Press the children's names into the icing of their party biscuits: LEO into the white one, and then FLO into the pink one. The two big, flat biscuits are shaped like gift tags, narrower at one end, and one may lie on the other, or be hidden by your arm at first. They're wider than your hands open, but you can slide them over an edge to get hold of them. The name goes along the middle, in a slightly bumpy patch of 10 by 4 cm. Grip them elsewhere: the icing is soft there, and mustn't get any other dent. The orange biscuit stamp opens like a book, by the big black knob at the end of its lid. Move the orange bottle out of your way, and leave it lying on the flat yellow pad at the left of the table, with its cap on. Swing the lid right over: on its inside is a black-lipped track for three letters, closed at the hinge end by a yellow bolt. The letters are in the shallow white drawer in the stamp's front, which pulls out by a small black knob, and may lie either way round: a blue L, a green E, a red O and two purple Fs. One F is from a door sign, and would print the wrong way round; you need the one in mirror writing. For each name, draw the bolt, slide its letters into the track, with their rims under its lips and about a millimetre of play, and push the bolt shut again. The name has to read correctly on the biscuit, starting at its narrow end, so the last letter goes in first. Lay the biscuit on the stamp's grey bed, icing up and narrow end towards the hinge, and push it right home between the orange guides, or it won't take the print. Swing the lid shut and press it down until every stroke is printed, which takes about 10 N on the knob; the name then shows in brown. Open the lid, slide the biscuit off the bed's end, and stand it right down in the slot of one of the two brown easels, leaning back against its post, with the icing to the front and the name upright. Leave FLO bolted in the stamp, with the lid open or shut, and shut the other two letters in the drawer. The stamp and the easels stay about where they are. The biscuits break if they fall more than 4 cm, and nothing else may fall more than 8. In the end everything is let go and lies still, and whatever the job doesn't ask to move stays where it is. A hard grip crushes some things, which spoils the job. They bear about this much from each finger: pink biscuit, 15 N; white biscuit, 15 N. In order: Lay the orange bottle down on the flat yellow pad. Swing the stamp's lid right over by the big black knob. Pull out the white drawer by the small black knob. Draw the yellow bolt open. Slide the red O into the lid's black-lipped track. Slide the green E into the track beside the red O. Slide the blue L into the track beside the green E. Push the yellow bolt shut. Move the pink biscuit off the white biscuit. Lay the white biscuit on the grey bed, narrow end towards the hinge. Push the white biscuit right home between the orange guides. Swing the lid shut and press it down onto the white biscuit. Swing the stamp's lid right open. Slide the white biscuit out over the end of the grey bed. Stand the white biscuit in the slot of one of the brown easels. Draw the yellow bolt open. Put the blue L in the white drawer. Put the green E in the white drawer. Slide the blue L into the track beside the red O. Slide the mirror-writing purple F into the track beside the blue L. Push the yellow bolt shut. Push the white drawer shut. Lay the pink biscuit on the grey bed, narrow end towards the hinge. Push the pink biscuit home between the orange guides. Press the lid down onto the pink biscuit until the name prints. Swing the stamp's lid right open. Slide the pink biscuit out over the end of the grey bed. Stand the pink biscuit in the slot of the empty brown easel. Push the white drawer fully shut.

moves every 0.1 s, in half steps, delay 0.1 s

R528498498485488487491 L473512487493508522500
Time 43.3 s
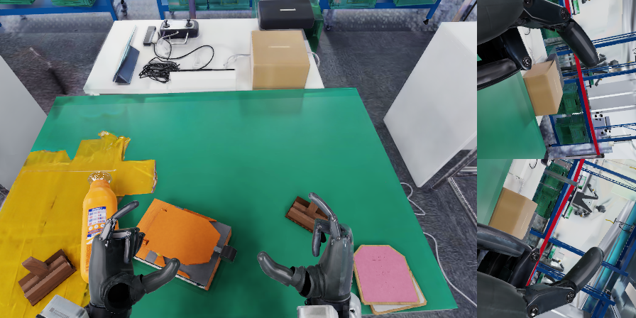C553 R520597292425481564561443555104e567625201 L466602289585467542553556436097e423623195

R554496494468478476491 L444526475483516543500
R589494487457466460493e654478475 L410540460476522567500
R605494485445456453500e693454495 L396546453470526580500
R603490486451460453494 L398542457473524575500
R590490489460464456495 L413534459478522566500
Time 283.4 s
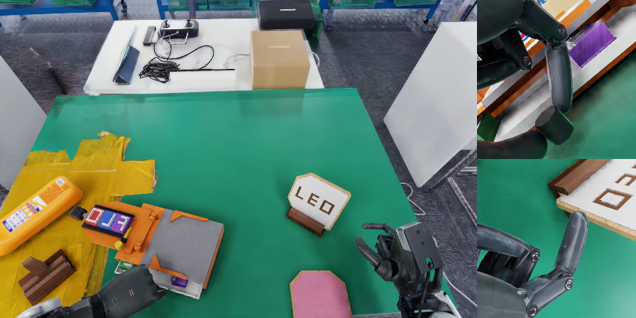C553 R569644306421530554561527574037e608614206 L450676284509594534403517481017e378610231

L506500529
L503500514
L501500506
L498500502
L498500500
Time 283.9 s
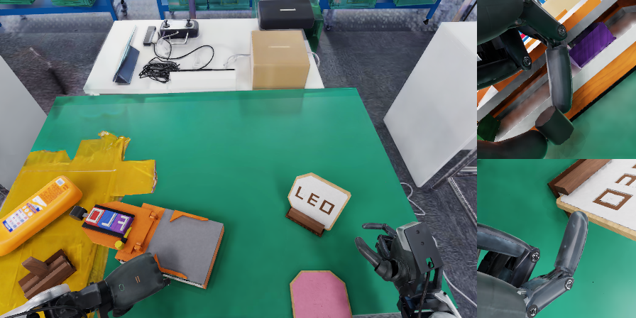C553 R569644306421530554561527574037e608614206 L451676287509594534403517481017e381610234

hold
hold
L498500500500500500517
L498500500500500500517
L498500500500500500512
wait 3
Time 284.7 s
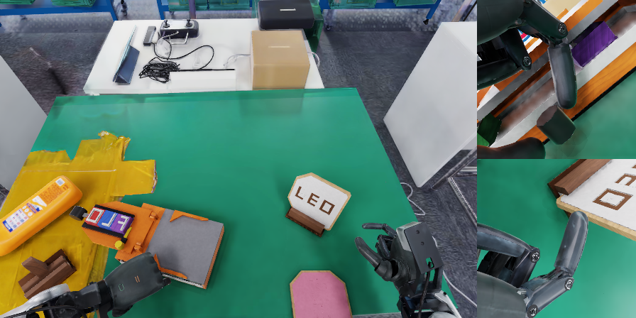C553 R569644306421530554561527574037e608614206 L451676287509594534403517481025e381610234

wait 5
L500500500500500500472
L500500500500500500472
L500500500500500500488
L500500500500500500488
L500500500500500500488
hold
hold
hold
hold
L504500511
L507500523
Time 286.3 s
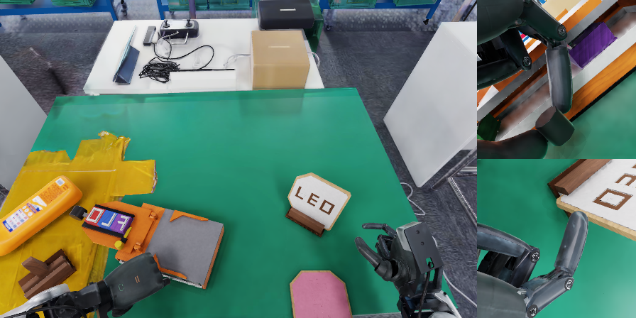C553 R569644306421530554561527574037e608614206 L451676288510594533403517481016e381610234

L504500518
L500500500
L500500500
hold
L501500506
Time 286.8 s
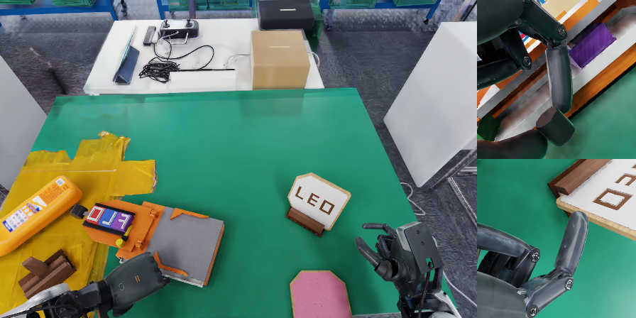C553 R569644306421530554561527574037e607614205 L451676288510594534403517481016e381610234

hold
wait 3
R496508474490512519500 L500500500498500500518
R492514446479524535500 L500500500498502500518
R485526411465536555500 L500476500500500500510
R483530393458544569500e401506372 L502452500
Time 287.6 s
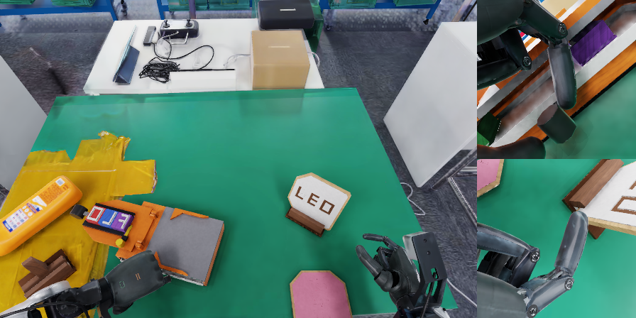C553 R568647297425520563563552558037e601614195 L451675288509594533403516481025e379609235

R481532392461542564496e384498372 L490416510
R486528399466542559500 L479392517
R487528404469538554500 L447372540499482494506
R486528409468536550500 L422364558496462489506
R490542414469532548500e400464434 L414394564498464492507
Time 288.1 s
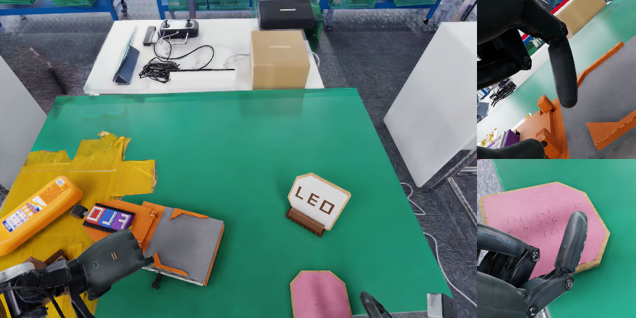C553 R564654271444508583536592516037e579611171 L441647295508595531408519466029e370600234

R490552418473530545500e401464448 L421426560501472494506
R492572426475528536495 L410466565496466493509
R493584438480522529495 L397488573496460491507
R496570462487514517500 L392512577496458491509
R501548484493506508500 L392526577494458491508e513516503
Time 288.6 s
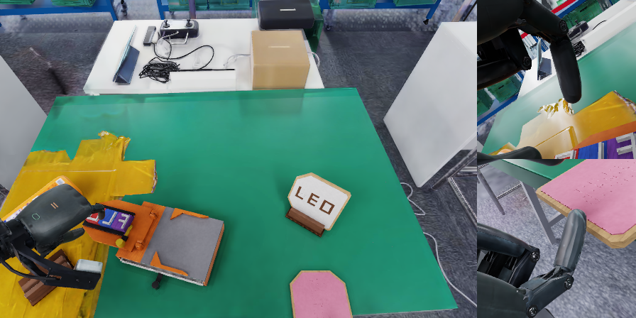C553 R561671255459509591508599493032e565606163 L416639314505595531426524438038e364593233

R502514502500500500500 L403542570494462491510e523528511
R502492510503498495500 L415554563496468491508
R502490508 L431574550496478493506
R500498502e516502501 L444584543497484495500
Re518502500 L471572525498490498500
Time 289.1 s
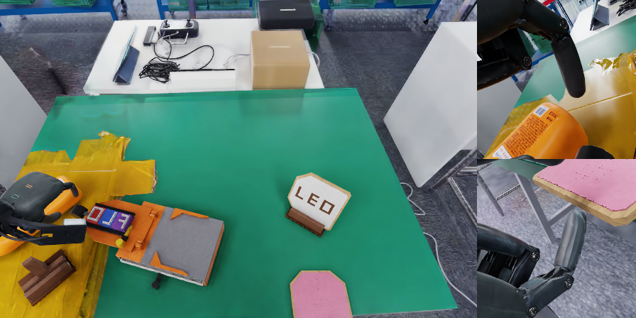C553 R562672256460509591508599494032e564607164 L394655329503596529446526420047e370599238

L492550510
L506516501
L513492493
L509488496
L502498498
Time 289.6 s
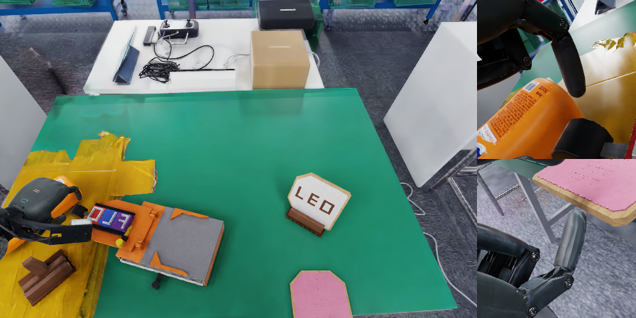C553 R562672256459509591509599494032e566607164 L394660330502596528448525419047e375602241

hold
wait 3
L505510503
L508524509
L510538508
L508542507
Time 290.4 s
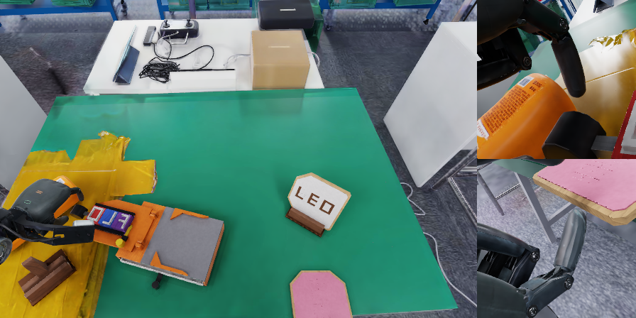C553 R562672255459509591509599494031e566607164 L395664331502596529448526419047e377603242

L502530502
L502516500
L500504500
L502498500
L502496500
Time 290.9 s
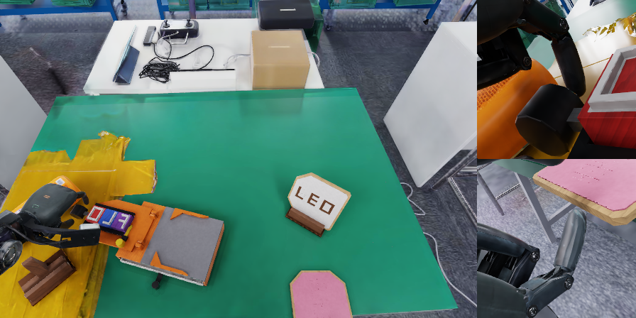C553 R562672255459509591509599494031e566607164 L395668331503596528448526419047e381605244

hold
L498500498500500500492
L498500498500500500492
L500500500500500500484
L500500500500500500484
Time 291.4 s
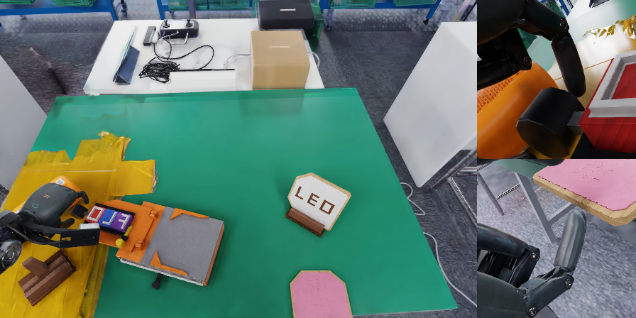C553 R562672255459509591509599494031e566607164 L395668331503596529448526419034e380605244

L500500500500500500484
L500500500500500500485
L500500500500500500492
L500500500500500500492
L500500500500500500492
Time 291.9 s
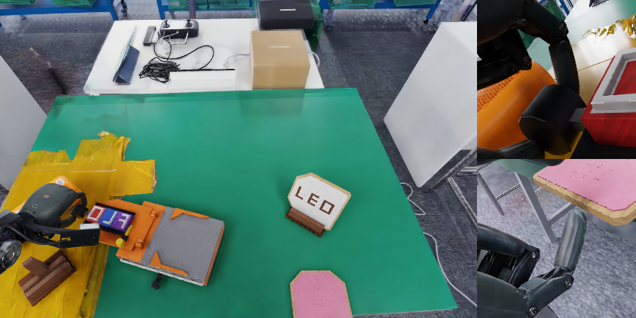C553 R562672255459509591509599494031e566607164 L395668331502596528448525419029e380605244

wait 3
L518500496
L533502493
L534502497
L525502503500504500490
L515502511500508500490
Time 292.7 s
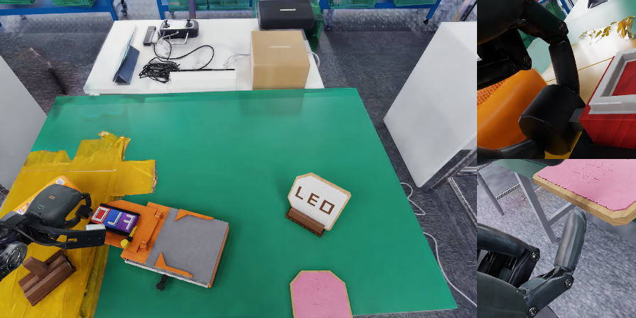C553 R562672255459509591509599494031e566607164 L398668330502596529448525419029e381605244

L512502516500512498490
L508502517500512500490
L506502517500508500490
L505502515500506500490
L505502515500506502490
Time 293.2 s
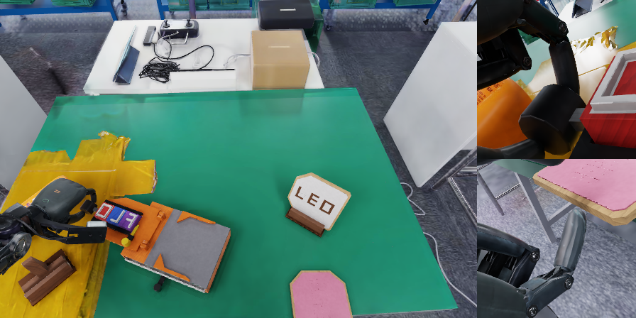C553 R562672255459509591509599494031e566607164 L400668335505596529441526423028e385604250

L507502515500506502490
L507502515500506500490
L504502507
hold
hold
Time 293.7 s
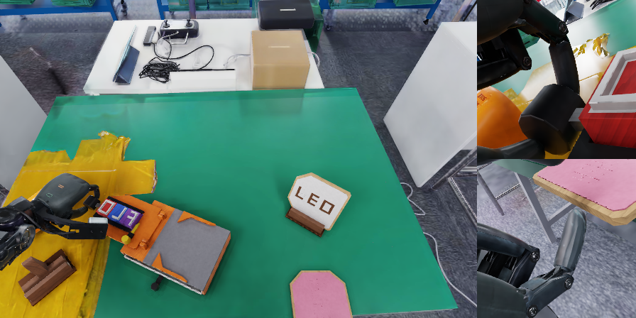C553 R562672255459509591509599494031e568607164 L401668337506596529438526426028e389603254

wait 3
R505500503500484500500
R510500506500468500500
R511498506502478500500
R507498503502494498500
hold
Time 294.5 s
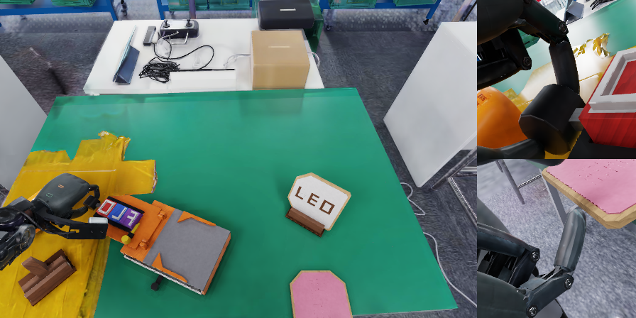C553 R563672256447509584509599496031e574608166 L401668337506596529438526426028e389603254

hold
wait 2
R497518503
R495536505
R488548513
R484550520
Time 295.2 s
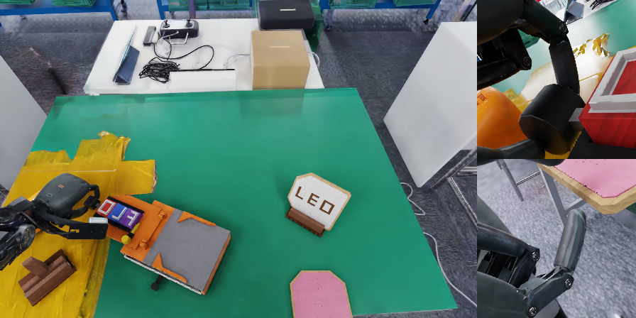C553 R562679257447509584510599495031e573611168 L401668337506596529438526426028e389603254

R480528529
R477508536
R476496538
R475492536
R486492521500500502490
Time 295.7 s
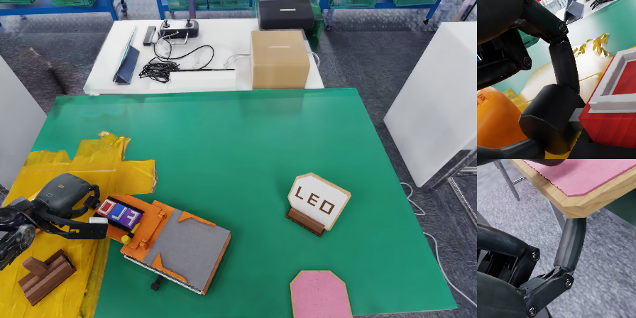C553 R557682265447510584510599495031e571615175 L401668337506596529438526426028e389603254

R497494505500500502490
hold
hold
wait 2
R502500500500502500489
R500500500500500500489
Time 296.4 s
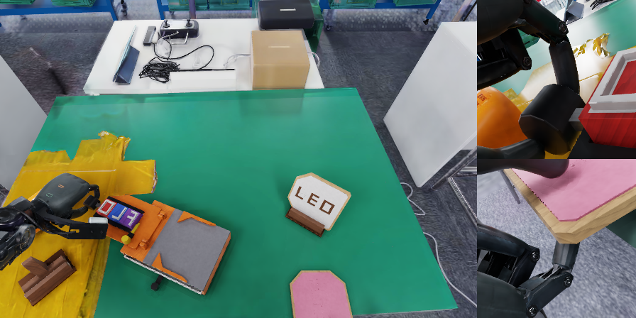C553 R556681266447509584509599495014e570616175 L401668337506596529438526426028e389603254

hold
hold
hold
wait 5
R495462505
R490424508
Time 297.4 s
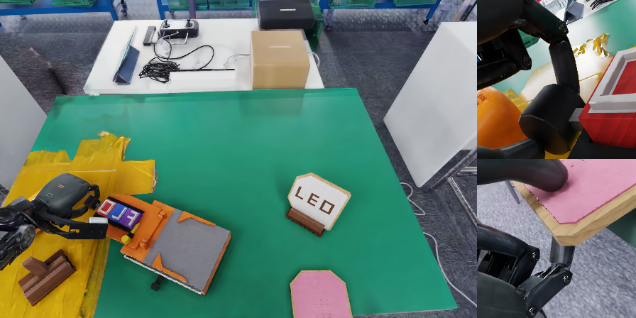C553 R556679266447510584509599494009e571616176 L401668337506596529438526426028e389603254

R470422531502482500500
R451442547502464500500
R427448579505446497500e552540579
R409450598505432497500e564548625
R414454596506436499500
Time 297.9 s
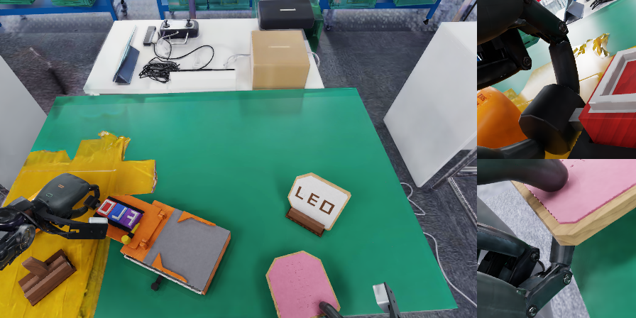C553 R540664279420510559510599497009e581619189 L401668337506596529438526426028e389603254

R431464587505446497500
R437474579505446495500
R436476581507444492500
R438480583507448494500
R438482583505452495500
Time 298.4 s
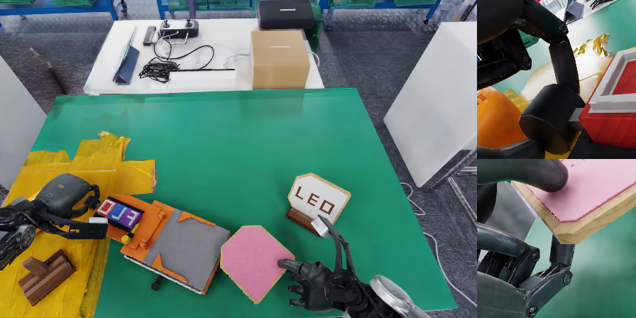C553 R520658298401510513510599504009e595618231 L401668337506596529438526426028e389603254

R441490576505460497500
R442494574507466496500
R455498549504478499500
R472496531504488499500
R491500506502498500500
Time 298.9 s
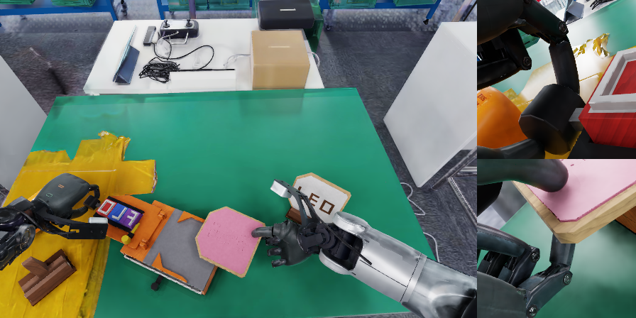C553 R509658311402512487511599508009e590607257 L401668337506596529438526426028e389603254

R501496496500504502500
R505496493
R504498499
R500496502
R498496502
